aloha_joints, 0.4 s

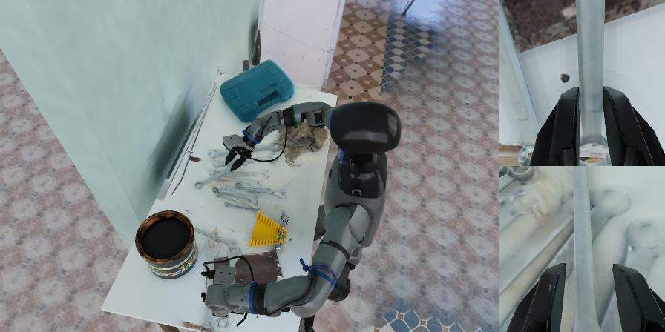R joints -51 -52 49 21 51 27 29, 369 -147 18, 49 51 -70, 72 -70 -1, 30. L joints -57 86 -70 23 -17 -2 -69, 252 307 21, 1 -17 -98, -99 -12 1, 14. Camera 121 562 980, 15 -59 -79, -97 -24 0
[-0.999, 1.503, -1.221, 0.393, -0.295, -0.038, -1.201, 0.17, -0.883, -0.907, 0.853, 0.367, 0.890, 0.463, 0.514, 0.36]

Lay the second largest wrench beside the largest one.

[-0.987, 1.493, -1.228, 0.410, -0.294, -0.048, -1.194, 0.00, -0.884, -0.890, 0.868, 0.390, 0.872, 0.448, 0.524, 0.35]
